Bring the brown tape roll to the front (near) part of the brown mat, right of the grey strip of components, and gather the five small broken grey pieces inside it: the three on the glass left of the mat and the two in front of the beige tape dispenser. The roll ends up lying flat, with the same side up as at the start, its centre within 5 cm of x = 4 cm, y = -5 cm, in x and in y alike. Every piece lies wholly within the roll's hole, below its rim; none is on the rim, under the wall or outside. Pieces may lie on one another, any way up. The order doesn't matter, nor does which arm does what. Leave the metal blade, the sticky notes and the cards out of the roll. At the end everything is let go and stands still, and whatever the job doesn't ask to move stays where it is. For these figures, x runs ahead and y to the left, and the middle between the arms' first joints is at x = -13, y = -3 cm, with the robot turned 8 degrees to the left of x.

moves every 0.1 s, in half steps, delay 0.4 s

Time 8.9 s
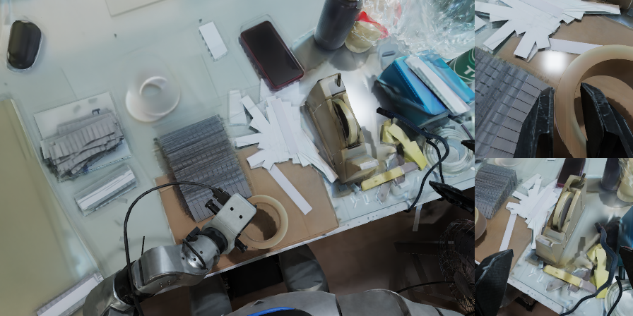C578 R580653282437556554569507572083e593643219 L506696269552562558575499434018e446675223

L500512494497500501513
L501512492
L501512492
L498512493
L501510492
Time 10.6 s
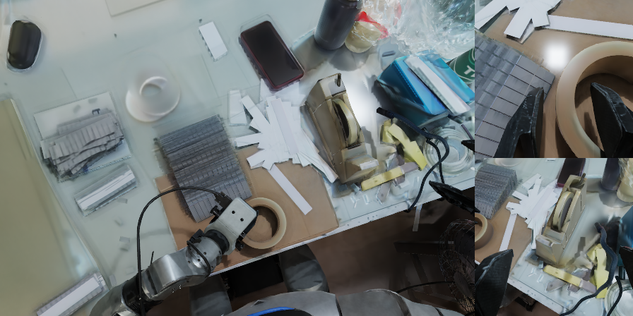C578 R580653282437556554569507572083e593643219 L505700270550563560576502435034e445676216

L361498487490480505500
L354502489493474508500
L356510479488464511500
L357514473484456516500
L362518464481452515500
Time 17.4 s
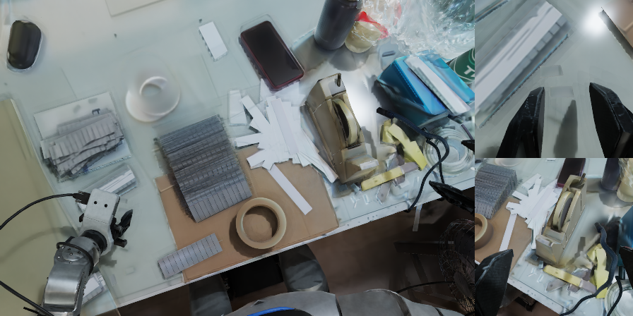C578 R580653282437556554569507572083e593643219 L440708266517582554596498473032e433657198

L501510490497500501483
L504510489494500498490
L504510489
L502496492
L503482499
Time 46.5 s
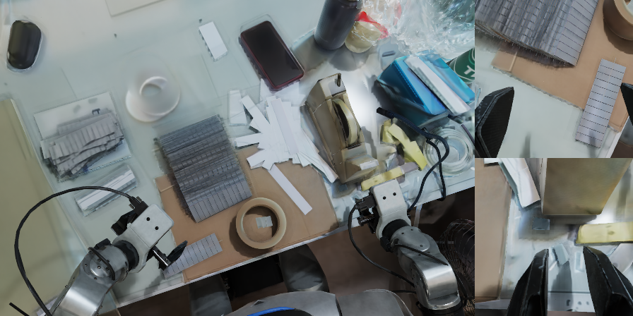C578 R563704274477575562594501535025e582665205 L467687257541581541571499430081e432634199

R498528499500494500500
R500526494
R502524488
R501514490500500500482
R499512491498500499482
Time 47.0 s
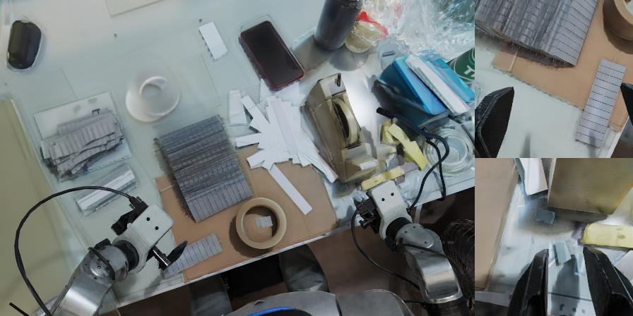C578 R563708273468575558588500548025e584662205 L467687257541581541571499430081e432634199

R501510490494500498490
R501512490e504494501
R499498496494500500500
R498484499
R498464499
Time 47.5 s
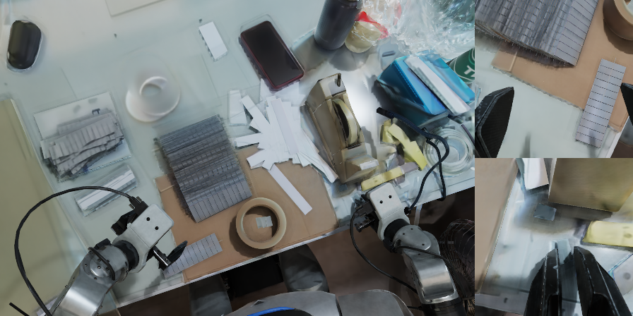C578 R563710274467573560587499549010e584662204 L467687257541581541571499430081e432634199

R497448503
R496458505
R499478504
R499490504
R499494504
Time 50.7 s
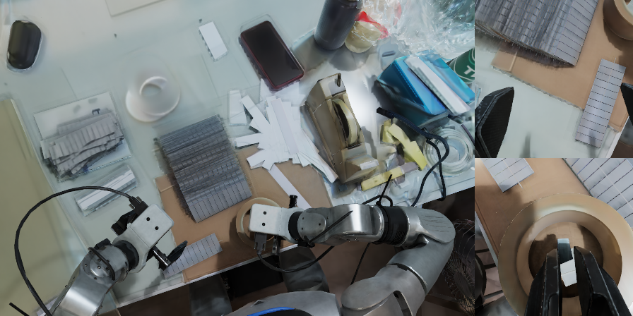C578 R509705259441580507514501599010e576664254 L467687257541581541571499430081e432634199

R496500501
R496500501
hold
hold
hold
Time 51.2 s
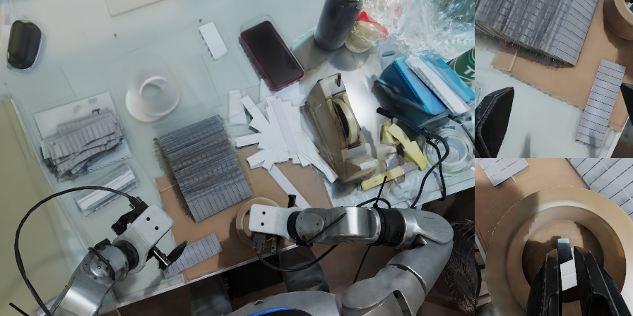C578 R509706260441580508513500599010e576665253 L467687257541581541571499430081e432634199

hold
R499500502500500500508
R500500500500500500508
R500470500500500500506
R500440500
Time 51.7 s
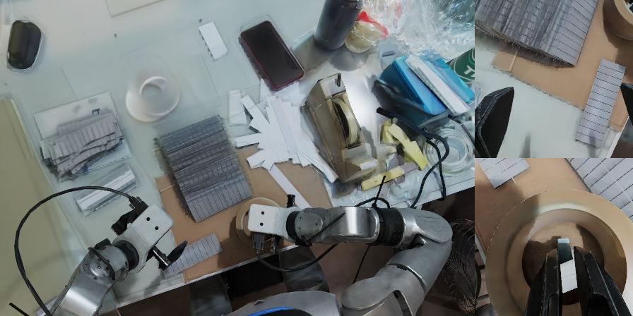C578 R508706260441580508513500599010e576665253 L467687257541581541571499430081e432634199

R510422501498506499500
R523426501496512499500e518432523
R544452512495532496500e544424495
R555470524495548496500
R560488530492560499512
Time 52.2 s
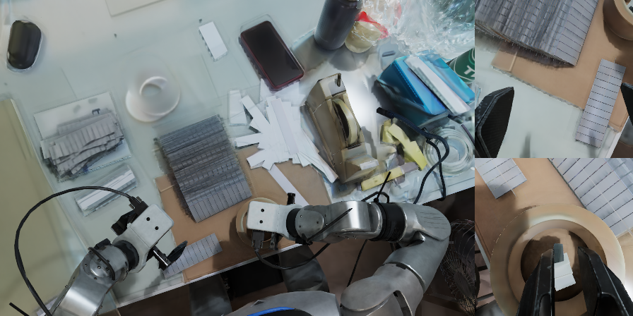C578 R508698262440580510514498599017e576662255 L467687257541581541571499430081e432634199

R566492538494564498512
R566498542498566499507
R568498545501566498500
R563502539503560503500
R562504541509554505500
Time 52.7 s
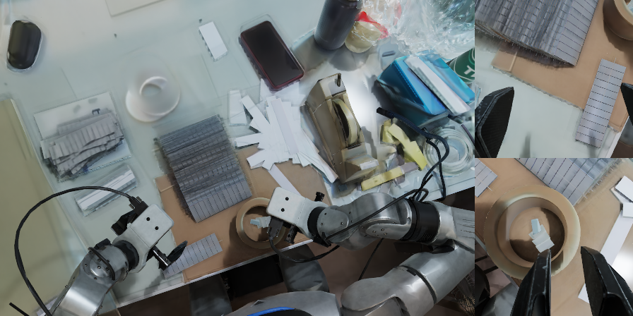C578 R520693266450583524542500591024e583650252 L467687257541581541571499430081e432634199

R554504540515548511500
R556502547522544509500
R574512545525550506500
R588524541524556503500
R586526534521554500500
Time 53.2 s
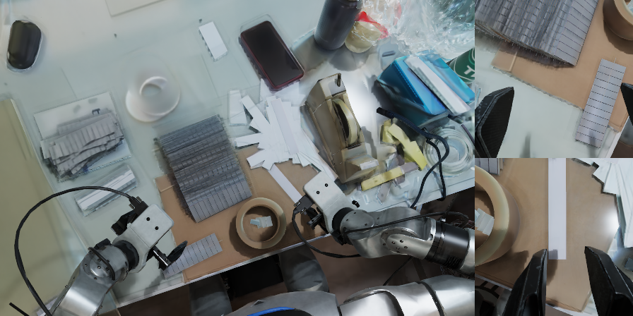C578 R537698271468585541581502559028e591642237 L467687257541581541571499430081e432634199

R577524529517546499500
R550516516511526497500
R528510505505512497500
R509504499
R505502497
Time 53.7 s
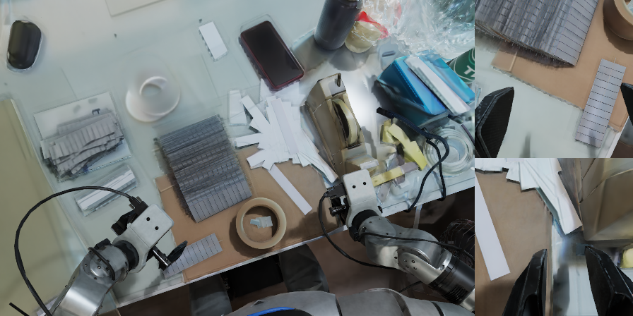C578 R551702277482577561596502527028e593650223 L467687257541581541571499430081e432634199

R503502497
R503502497
hold
hold
R501514498506496502500
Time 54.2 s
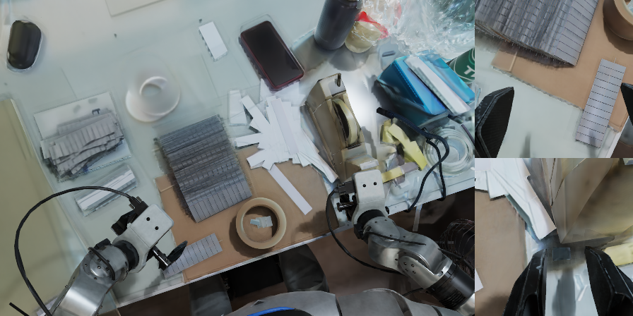C578 R555704279488575565598500518028e592653219 L467687257541581541571499430081e432634199

R498528499514492502500
R499536502514494502500
R497534501509496499500
R500528494
R502522488
R502514488498498499484
R502512488496498499484
R502512488494498498490
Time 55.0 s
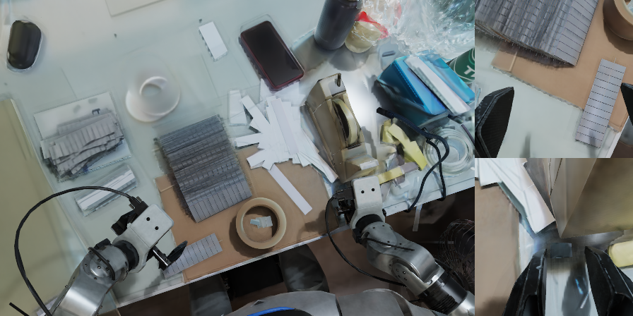C578 R556709279486571569598500520028e590657215 L467687257541581541571499430081e432634199

R500512487494498498500
R498498493494498498500
R496484499494498498500
R496464499494498498506
R497448503
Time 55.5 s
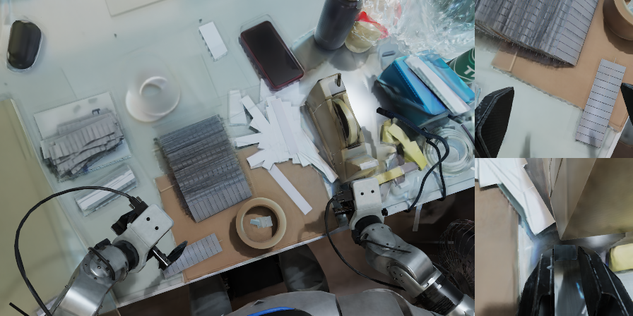C578 R556710279485568572598500521017e590657214 L467687257541581541571499430081e432634199

R494456506
R493474508
R496488507
R498492506
R496492505
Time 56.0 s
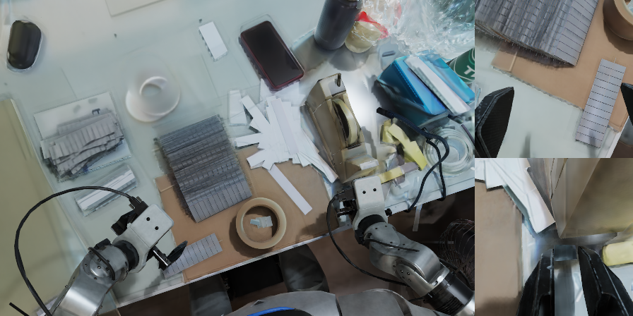C578 R556705278486571568598498522017e591654216 L467687257541581541571499430081e432634199

R496492505
R497494503
R499496502
hold
hold
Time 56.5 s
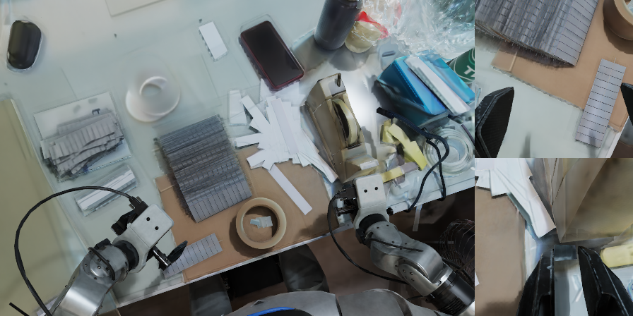C578 R556704279485571569598499522017e591653216 L467687257541581541571499430081e432634199

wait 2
R473490498498482499500
R447478496496464499500
R421468491492446498500
R409466490492438499500
R407468481490434497500
R410474473489436496500
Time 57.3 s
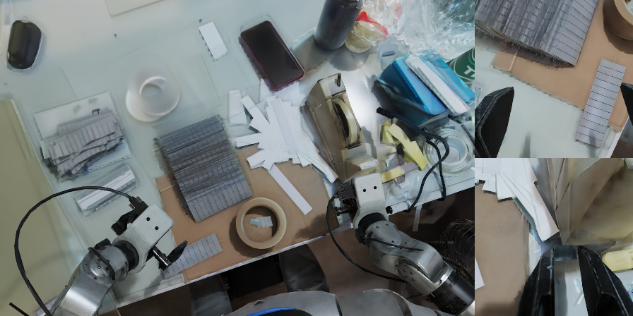C578 R552701279480571568595498531017e592651220 L467687257541581541571499430081e432634199

R412486459487436494500
R415496450485436493500
R421510437486436491500
R429520427485436489500
R435534420484436484500
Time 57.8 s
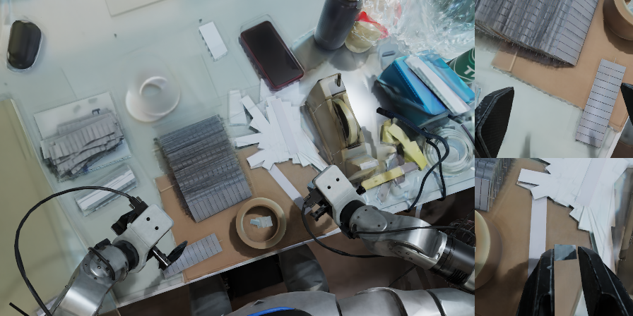C578 R531692278452573549569497573017e591645237 L467687257541581541571499430081e432634199

R443538423487434481500
R462558442488454484500
R479574466494476486500
R493580489499492491500
R497572501502496494500
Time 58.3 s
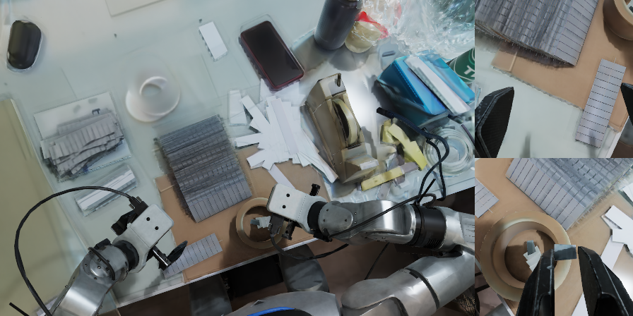C578 R512691267437575521529497596017e584649252 L467687257541581541571499430081e432634199

R501546509
R498520508
R499506504
hold
hold
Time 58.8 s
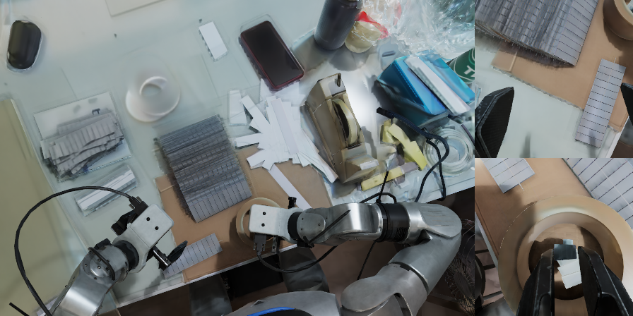C578 R508705260440580507513501599017e577661255 L467687257541581541571499430081e432634199

hold
hold
hold
hold
hold
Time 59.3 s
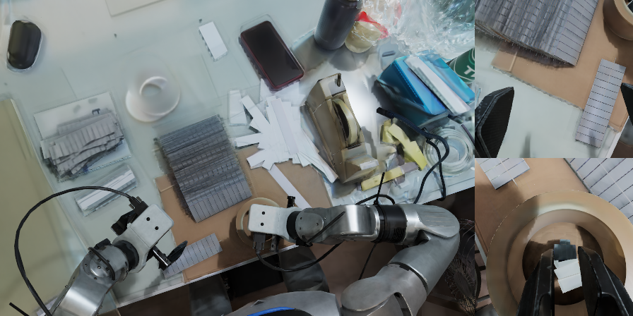C578 R508706260440580508513500599017e577661255 L467687257541581541571499430081e432634199

R497500501500500500514
R498500499500500500508
R500466500500500500520
R503432499499500497514
R530404503498496499536
R563402507496492501529
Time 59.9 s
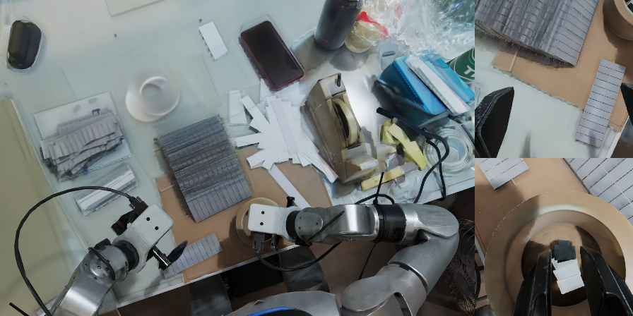C578 R508706260440580508513500599023e577660255 L467687257541581541571499430081e432634199

R577432514499490502517
R558452516501486509500
R550466528509484511500
R553466538513484511500
R560464549518486508516
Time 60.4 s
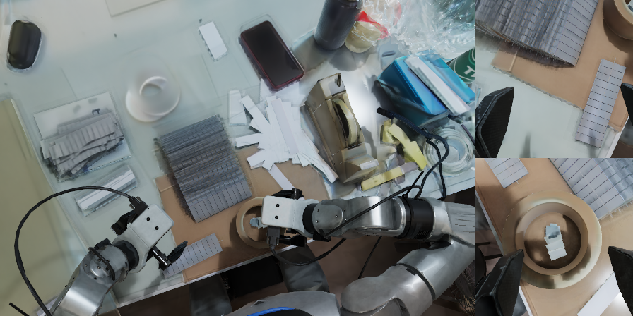C578 R516693262443582505512502599066e582649254 L467687257541581541571499430081e432634199

R566464550519486506516
R548476541516490503509
R525486527511496499500
R508492513505498497500
R504496508
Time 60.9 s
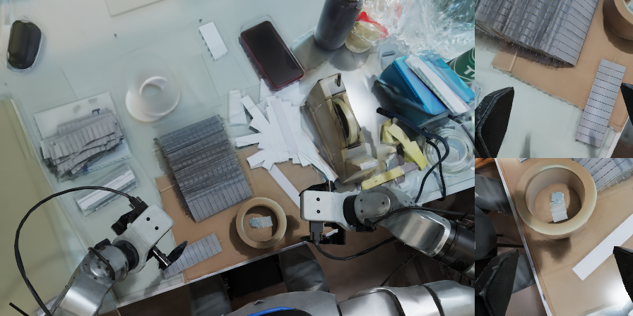C578 R530688263438578497502506600077e591641238 L467687257541581541571499430081e432634199

R504498506
R503498505
R503500503
R501500503
hold
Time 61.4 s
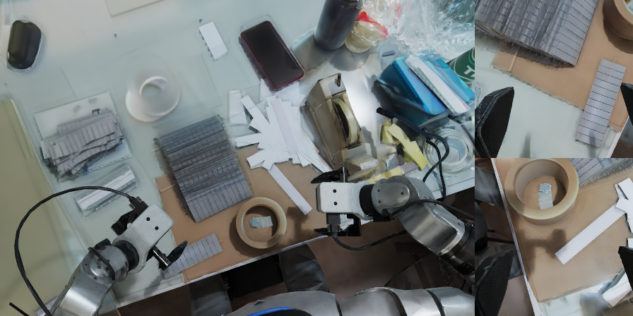C578 R534686267438578498499501600082e592642234 L467687257541581541571499430081e432634199

hold
hold
hold
hold
hold
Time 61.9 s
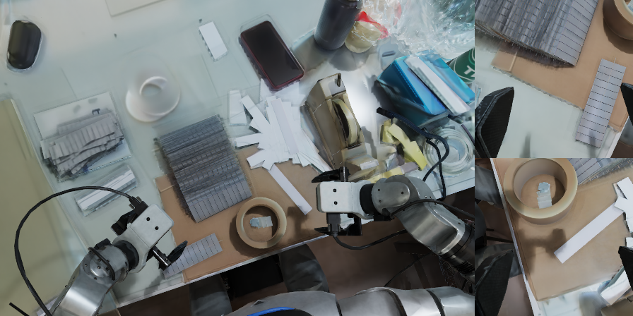C578 R534686267438578499499501600082e592642234 L467687257541581541571499430081e432634199

hold
hold
hold
hold
hold
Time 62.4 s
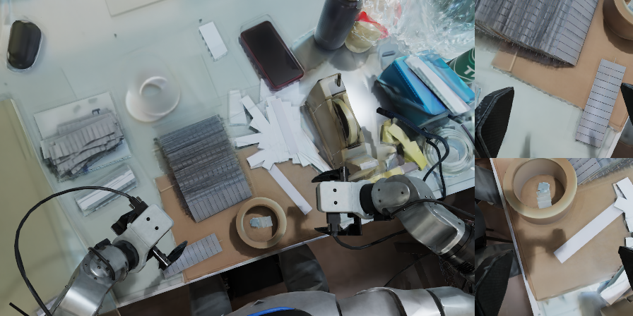C578 R534686267438578499499501600082e592642234 L467687257541581541571499430081e432634199

hold
hold
hold
hold
hold
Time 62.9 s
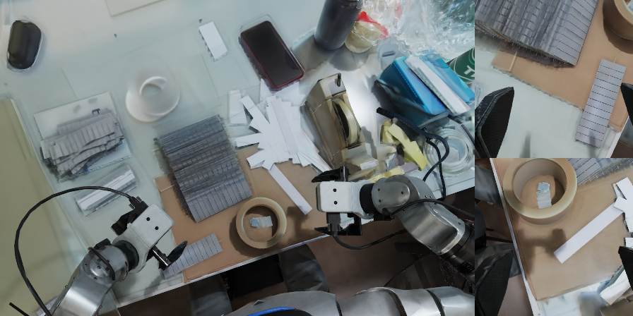C578 R534686267438578499499501600082e592642234 L467687257541581541571499430081e432634199

done
